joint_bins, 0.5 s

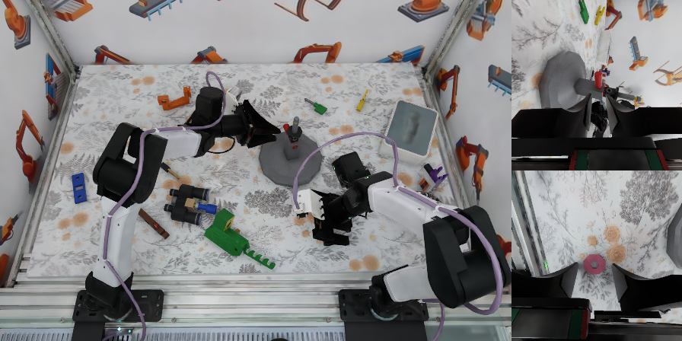R joints 20 78 36 -37 -28 -67, 187 -187 18, -2 49 -87, 100 1 -1, 71. L joints -26 127 77 25 44 -70, 425 -56 103, 30 -91 -28, 8 -27 96, 29. Camera -177 -3 948, 50 -1 -87, 0 -100 1

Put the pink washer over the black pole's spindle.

129 129 128 130 128 127 0 128 128 128 128 128 128 81
